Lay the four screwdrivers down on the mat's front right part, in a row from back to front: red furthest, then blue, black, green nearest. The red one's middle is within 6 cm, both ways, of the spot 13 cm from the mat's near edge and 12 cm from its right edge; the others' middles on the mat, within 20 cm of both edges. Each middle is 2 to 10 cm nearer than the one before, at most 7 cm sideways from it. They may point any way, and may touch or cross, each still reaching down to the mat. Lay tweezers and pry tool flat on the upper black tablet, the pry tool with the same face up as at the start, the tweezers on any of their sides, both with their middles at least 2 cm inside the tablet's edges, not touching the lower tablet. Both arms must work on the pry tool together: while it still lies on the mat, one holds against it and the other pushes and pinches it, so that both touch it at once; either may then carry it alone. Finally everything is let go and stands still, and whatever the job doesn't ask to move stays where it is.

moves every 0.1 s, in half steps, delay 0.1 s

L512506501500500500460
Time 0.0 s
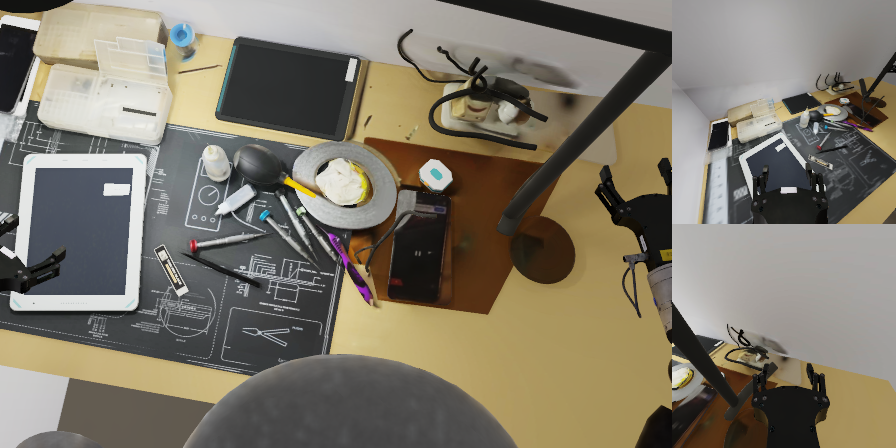C577 R597733321488523597599500512070e573727185 L406736299545558568584498446069e401697180

L526514501500502500460
L554528501497518510460
L574536501494532519477
L586538500493548527488
L586542498491556531500
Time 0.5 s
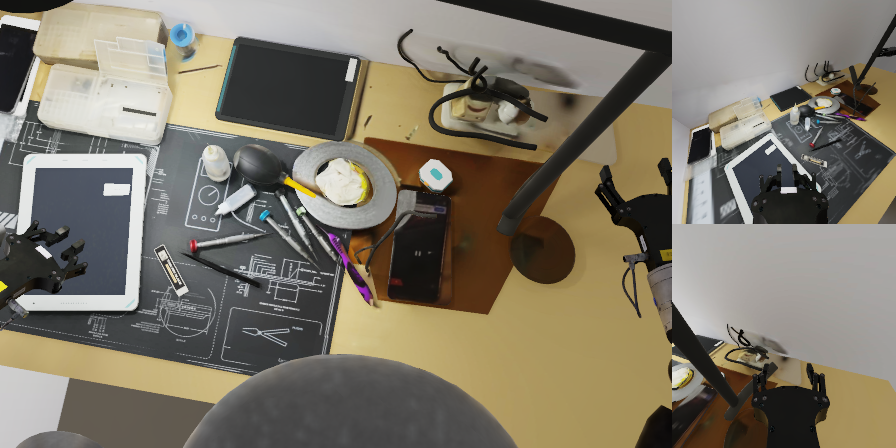C577 R597733321488523597599500512070e573727185 L420743299550566557572506431017e395694186

L584538496489560533500
L578534496491560533500
L574530495491560533500
L574530493489560533500
L573528491491560535500
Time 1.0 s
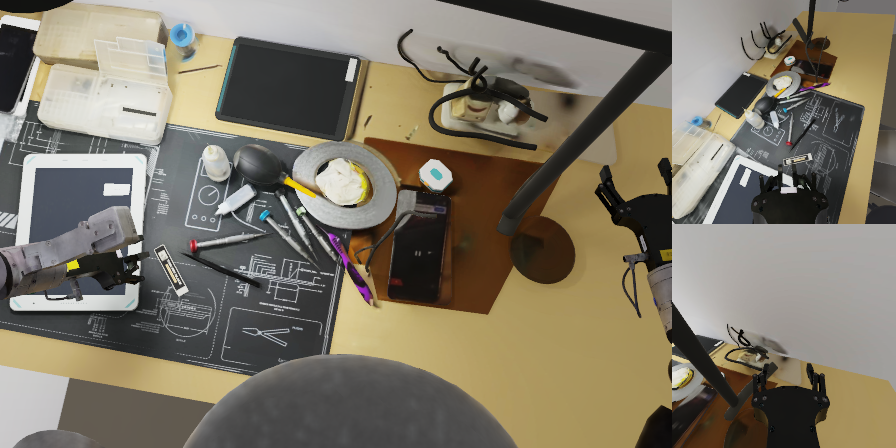C577 R597733321488523597599500512070e573727185 L439752297549584523525512404016e379686210

L569528491491560535500
L567530487491558533500
L561536490494558537500e542576620
L570544495495556535500e561602611
L580548500495554529500e571596612
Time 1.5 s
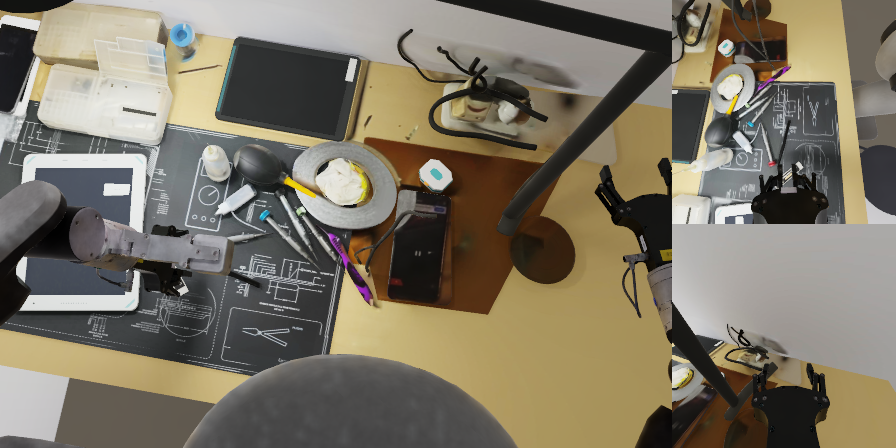C577 R597733321488523597599500512070e573727185 L451762292530595499482504402016e377684238

L565540506498540520500e559562591
L543528508501522508500
L512516503500508504500
L506506499
L502500502
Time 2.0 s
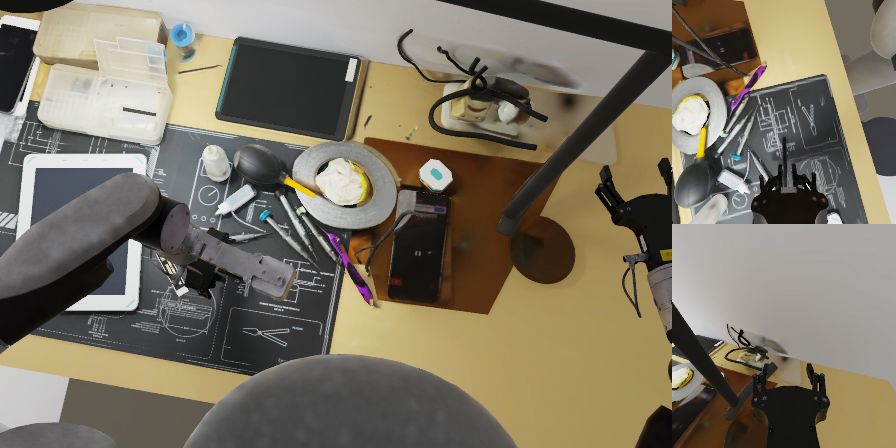C577 R597733321488523597599500512070e573727185 L460768293520598493463500407016e385695251

L500500500
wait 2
L500508502
L500516504
L500524502
L500530500e497486514
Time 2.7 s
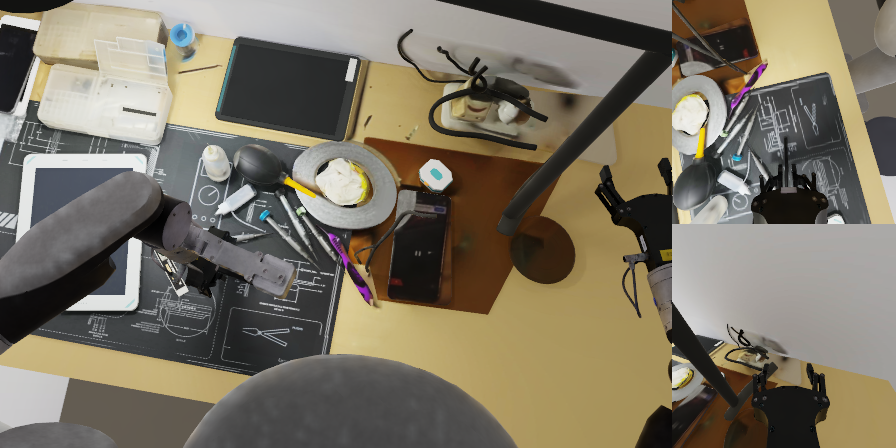C577 R597733321488523597599500512070e573727185 L460770294519598493463501407016e386695251

L500524498e496480519
L494512503
L498506502
L500506500
L500506500e497482514
